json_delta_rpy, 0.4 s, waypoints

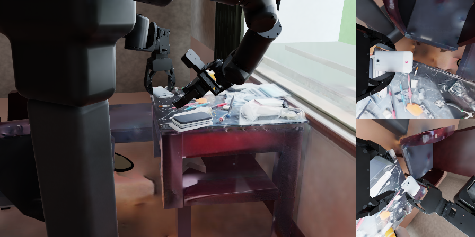R 455 -64 91, 18 81 -55, 94 2 33, 83. L 505 43 87, 1 0 -100, 81 -58 1, 72. Camera -676 -669 484, 83 44 -34, 47 -88 0

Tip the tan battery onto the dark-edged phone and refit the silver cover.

{"right": {"position": {"x": 1.0, "y": 13.0, "z": 0.2}, "rotation": {"roll": 13.8, "pitch": 3.6, "yaw": -10.2}}, "left": {"position": {"x": 0.0, "y": 0.0, "z": -0.1}, "rotation": {"roll": 0.0, "pitch": -0.1, "yaw": 0.0}, "grip": 0.62}}
